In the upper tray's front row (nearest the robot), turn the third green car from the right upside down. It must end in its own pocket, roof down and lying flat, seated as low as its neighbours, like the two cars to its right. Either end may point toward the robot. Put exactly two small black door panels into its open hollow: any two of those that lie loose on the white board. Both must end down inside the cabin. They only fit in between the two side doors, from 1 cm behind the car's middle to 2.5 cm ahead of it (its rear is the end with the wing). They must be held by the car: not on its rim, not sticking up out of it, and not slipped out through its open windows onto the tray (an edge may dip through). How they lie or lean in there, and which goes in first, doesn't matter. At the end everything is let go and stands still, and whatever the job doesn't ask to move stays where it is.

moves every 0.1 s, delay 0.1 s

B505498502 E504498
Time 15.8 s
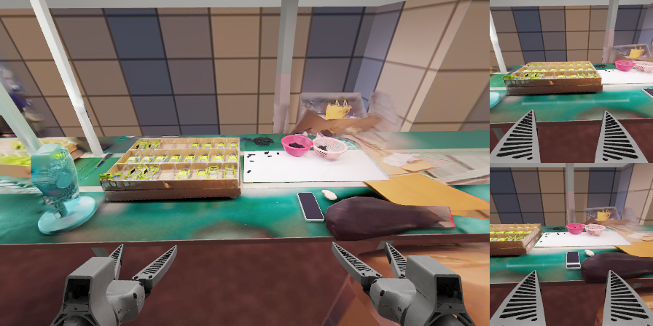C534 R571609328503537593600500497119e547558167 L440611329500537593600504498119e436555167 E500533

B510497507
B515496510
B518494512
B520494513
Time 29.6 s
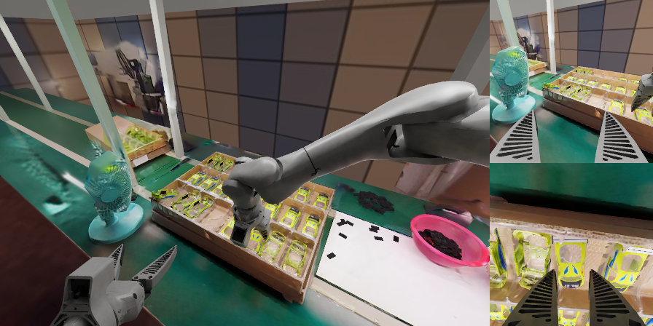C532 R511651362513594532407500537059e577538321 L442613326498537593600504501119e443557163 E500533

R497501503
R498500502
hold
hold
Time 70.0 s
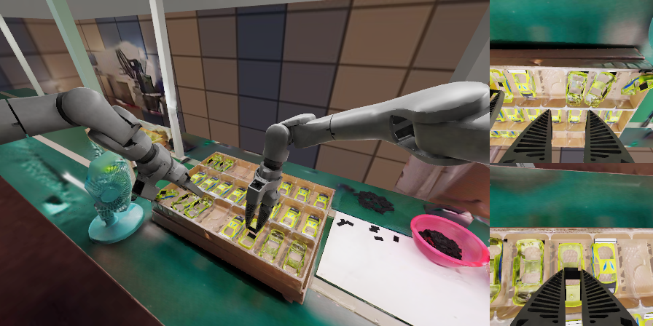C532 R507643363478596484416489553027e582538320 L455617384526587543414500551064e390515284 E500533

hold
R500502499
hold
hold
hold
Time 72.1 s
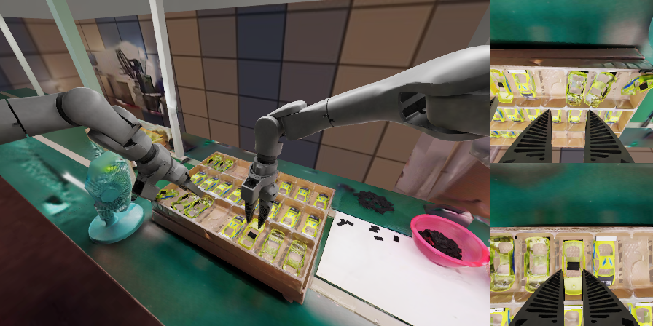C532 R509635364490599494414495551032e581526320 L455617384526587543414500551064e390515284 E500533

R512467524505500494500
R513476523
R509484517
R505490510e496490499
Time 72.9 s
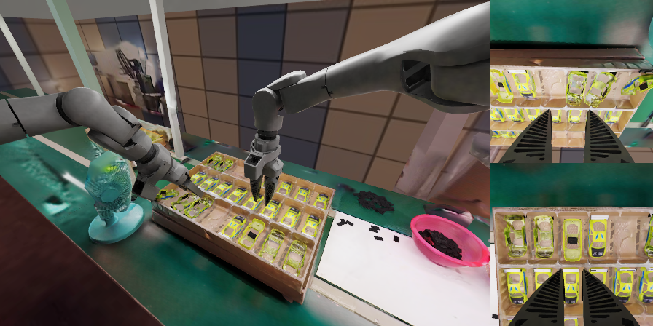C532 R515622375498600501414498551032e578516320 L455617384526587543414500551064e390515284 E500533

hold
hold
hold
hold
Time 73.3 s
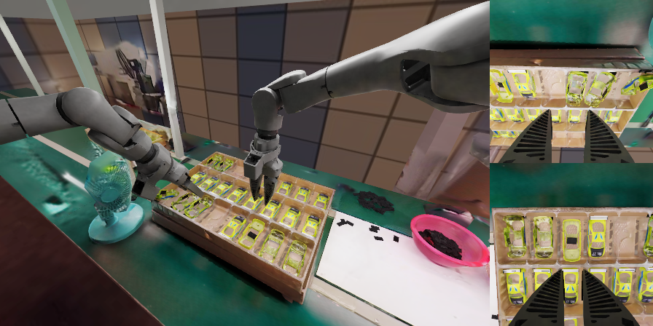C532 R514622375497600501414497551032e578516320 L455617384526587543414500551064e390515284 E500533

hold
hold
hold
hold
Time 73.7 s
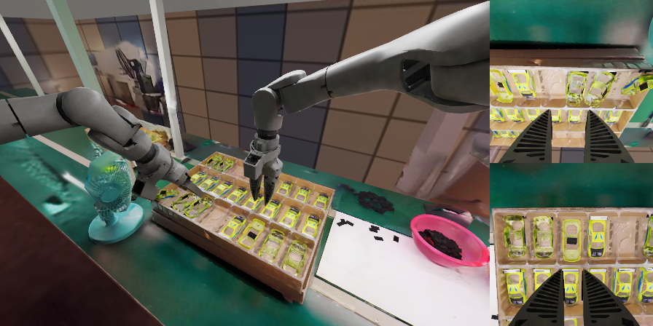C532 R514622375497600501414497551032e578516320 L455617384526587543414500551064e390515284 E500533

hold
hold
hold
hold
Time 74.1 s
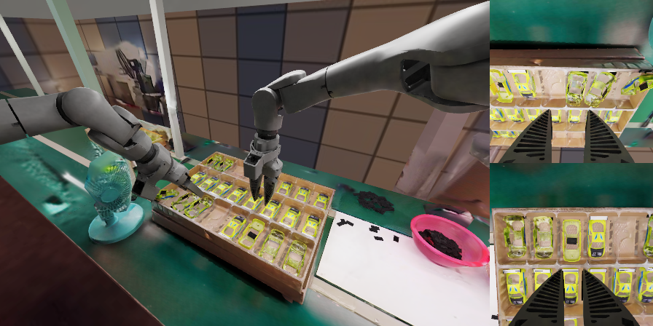C532 R514622375497600501414497551032e578516320 L455617384526587543414500551064e390515284 E500533

done
